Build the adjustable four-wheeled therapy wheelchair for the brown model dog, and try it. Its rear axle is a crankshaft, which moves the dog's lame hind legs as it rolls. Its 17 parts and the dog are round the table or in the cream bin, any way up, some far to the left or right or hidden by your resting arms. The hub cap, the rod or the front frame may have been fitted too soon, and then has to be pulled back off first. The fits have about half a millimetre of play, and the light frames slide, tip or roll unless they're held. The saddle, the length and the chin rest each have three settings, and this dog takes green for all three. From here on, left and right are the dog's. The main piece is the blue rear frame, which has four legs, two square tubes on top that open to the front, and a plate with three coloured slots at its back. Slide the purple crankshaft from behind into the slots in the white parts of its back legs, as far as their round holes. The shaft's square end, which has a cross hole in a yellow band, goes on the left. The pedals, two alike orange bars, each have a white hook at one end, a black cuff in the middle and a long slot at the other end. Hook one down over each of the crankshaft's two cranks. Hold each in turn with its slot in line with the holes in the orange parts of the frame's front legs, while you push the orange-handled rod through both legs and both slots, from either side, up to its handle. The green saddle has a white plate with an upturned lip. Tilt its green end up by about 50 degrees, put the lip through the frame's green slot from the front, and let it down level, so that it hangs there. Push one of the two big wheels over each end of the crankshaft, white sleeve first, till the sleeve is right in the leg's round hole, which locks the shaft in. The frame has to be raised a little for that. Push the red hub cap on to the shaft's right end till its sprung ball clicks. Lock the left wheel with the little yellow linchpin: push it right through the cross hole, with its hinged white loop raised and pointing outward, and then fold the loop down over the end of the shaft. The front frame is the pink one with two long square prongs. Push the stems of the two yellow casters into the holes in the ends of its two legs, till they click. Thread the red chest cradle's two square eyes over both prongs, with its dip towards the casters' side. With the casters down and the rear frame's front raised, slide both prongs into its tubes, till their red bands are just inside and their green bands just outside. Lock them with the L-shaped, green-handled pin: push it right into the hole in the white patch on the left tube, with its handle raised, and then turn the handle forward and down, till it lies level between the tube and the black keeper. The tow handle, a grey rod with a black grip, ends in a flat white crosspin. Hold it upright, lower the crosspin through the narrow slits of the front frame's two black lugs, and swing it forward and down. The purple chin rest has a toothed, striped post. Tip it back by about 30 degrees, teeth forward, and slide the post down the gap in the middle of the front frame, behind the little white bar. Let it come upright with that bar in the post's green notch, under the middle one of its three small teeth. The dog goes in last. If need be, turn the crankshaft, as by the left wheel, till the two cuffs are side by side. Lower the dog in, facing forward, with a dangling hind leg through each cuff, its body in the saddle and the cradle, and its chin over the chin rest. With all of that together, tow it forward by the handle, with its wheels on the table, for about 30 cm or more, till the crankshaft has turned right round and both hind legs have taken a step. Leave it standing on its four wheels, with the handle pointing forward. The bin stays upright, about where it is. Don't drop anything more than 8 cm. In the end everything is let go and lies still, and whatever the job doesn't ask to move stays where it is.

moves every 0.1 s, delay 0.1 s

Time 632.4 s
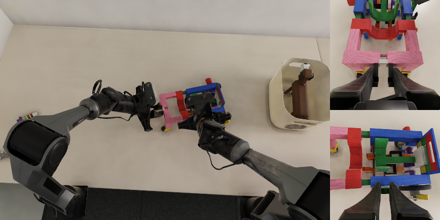C568 R532694323509583555597481514011 L493699329564575514524497403028

R497502499504501483490 L501500498
R498502499503500487490 L501500498
R498501499503500489490 L501500498
R499501499502500493490
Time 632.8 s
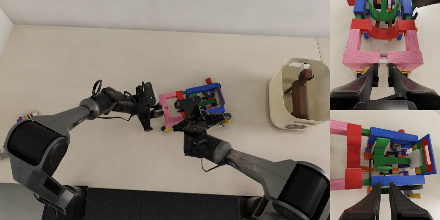C568 R532695323521579558593466513011 L493699329564575514524497403028

R500501499501500496490
hold
hold
hold
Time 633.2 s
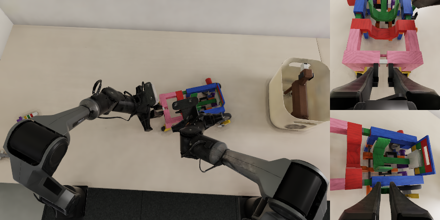C568 R532695323523578558592463513011 L493699329564575514524497403028

hold
hold
R501500500500500499514
R501500500500500500508
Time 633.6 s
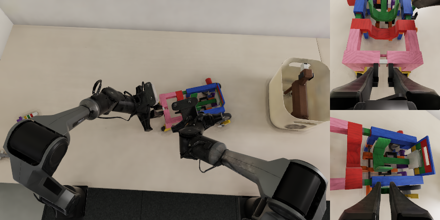C568 R532695323523578559592462513013 L493699329564575514524497403028

R501500500500500500505
R504503497 L498500503
R506503496 L496500506
R506502497 L496500506
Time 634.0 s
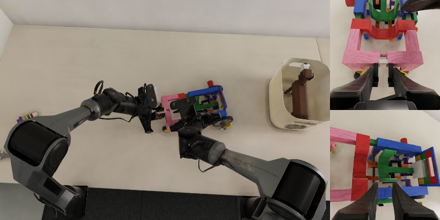C568 R530694324521577560592464514019 L495699328565575512520497402028

R506502497 L496500505
R506502497 L497500505
R505502497 L498500504
R504501498 L498500504
L498500504
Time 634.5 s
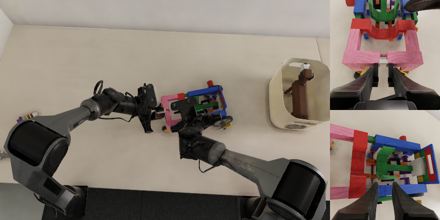C568 R531695323522578559592463514019 L494699328565575512521497402028

L498500504
L499500503
L500500502
L500500502
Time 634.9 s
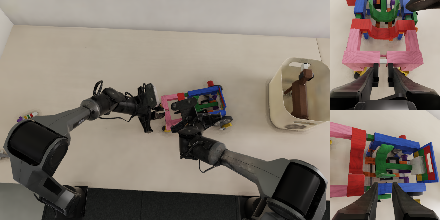C568 R531695323523578559592463514019 L494699328565575512521497402028

L500500502
L500500502
L500500502
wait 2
R499494498
R498488495
R496478490
R493470488
R493475491
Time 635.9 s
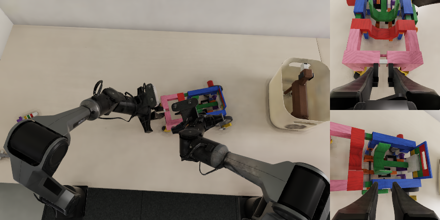C568 R531690320523578558592462513019 L494699328565575512521497402028

R493477492 L498499500
R494480492 L497499500
R494481493 L496500500
R494484495 L492500499
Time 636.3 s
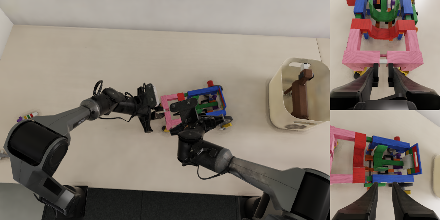C568 R530683317524578558592462513019 L494699328565575512521497402028

R495487497 L488500498
R495490499 L489500498
R495493500 L489500498
R495496501 L489500497
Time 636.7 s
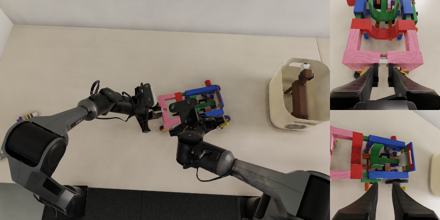C568 R530681316524578558592462513019 L492699328565575513522497403028

R496496501 L489500496
R496497501 L489500496
R496497501 L489500496
R496497501 L491500496
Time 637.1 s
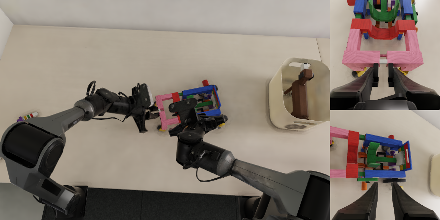C568 R529681316524578559592462513019 L489699328565575513523497403028

R497498501 L493500496
L496500496
L497500496
L497500496
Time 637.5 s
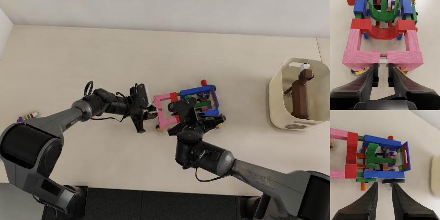C568 R528680316523577559592463513019 L488699328565575513523497403028

L497500496
L498500497
L499500498
L500500498
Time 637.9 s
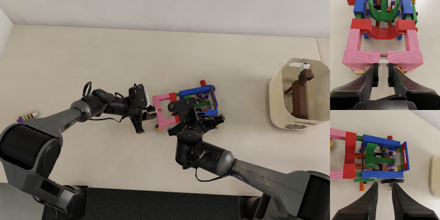C568 R528680316523577559592463513019 L487699328565575513523497403028

L501500498
L501500498
L501499498
L501499498
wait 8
L500500500500501500514
L500500500500501500509
L501500500500501500507
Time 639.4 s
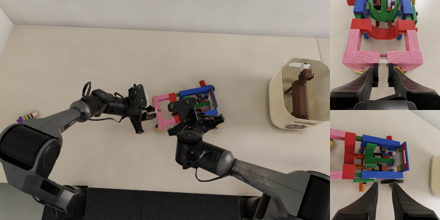C568 R528680316523577559592463513019 L487699327565575512522497403037

hold
L500500503
L500500503
L500500502
L500500503
L500500503
L500500502
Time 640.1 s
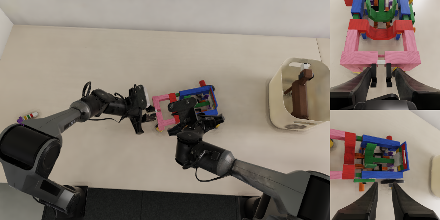C568 R528680316523577559592463513019 L487698327565575512522497402036

hold
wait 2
R499501501500496497500 L498499500
R498502501500492494500 L497498500
R495504502500482487500 L495494499
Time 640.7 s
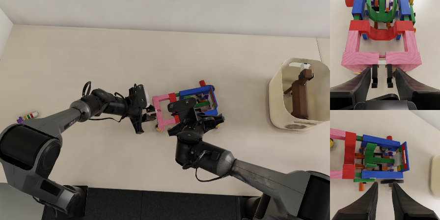C568 R528680316523577559591462515019 L487698327565575512521497402036

R493507504500475481500 L492490498
R491510504499469476500 L490487498
R489511504499467474500 L489485496
R488511502499466473500 L486489499498494499500
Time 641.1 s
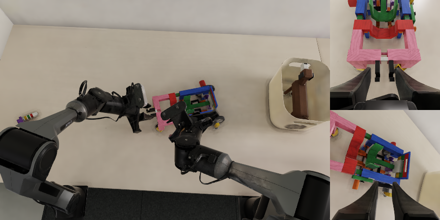C568 R526681318521573565572443540019 L484695328564576513522498402036

R488511501499466473500 L483494503497488500500
R488511500499466473500 L478501507495481500500
R487512500499466473500 L473507511494476501500
R486512499500466473500 L466511514493470501500
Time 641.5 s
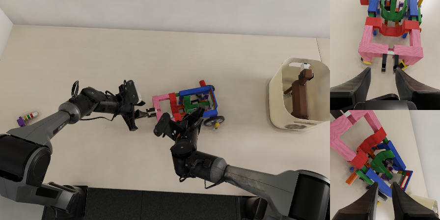C568 R523683319517569571533428562019 L478694330561576521536496407036

R486513497500467473500 L461513517492465500500
R486513496500467472500 L454514516492459499500
R487513495500467472500 L449515515492456499500
R487514494501467472500 L444516511492454499500
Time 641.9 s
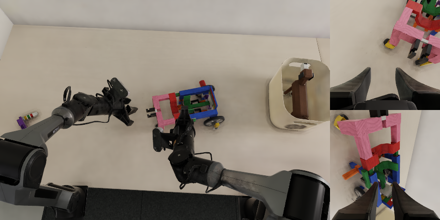C568 R519685319510565575487426566019 L465699335548579537570490430036

R487515493501467472500 L440516507493453499500
R488514493501471475500 L437516501494453499500
R489513493501474477500 L435515497494453500500
R492511494500480483500 L434515490495453500500
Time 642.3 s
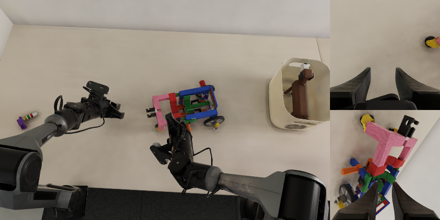C568 R514687318503562578447435554019 L448704336526582550595486473036

R495509495500485487500 L433514485496453500500
R498507496500491493500 L432513478497454501500
R500506497500495496500 L432512473498453502500
R501505498499498498500 L432510465499453503500
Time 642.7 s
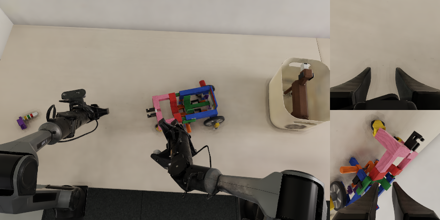C568 R512688318500562579435440547019 L428708331498585553597488523036

R501505498 L433509460500453503500
R501505498 L435506453500453505500
R501505498 L437505448501453505500
R501504498 L441502441501454507500
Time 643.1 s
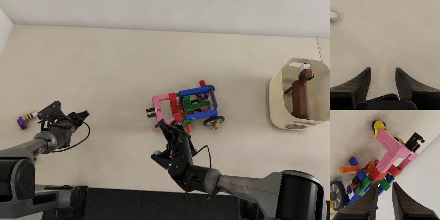C568 R512689317499562578434441546019 L409710319469584544574492567036

R501503499 L444500437502454508500
L450496434502457510500
L454494432502458511500
L463496442502466510500
